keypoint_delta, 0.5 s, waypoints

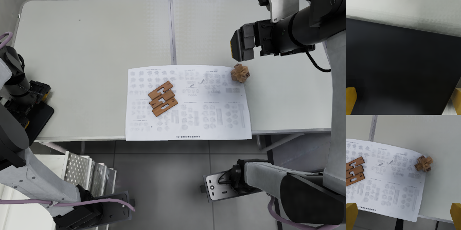R 201 395 309, -12 89 45, 98 2 22, 94. L -441 675 260, -25 96 -11, 25 18 95, 94. Camera 696, 2 94 34, 100 -2 0

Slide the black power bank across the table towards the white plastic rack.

R500500500500500500500500500 L496499471482498499515502493
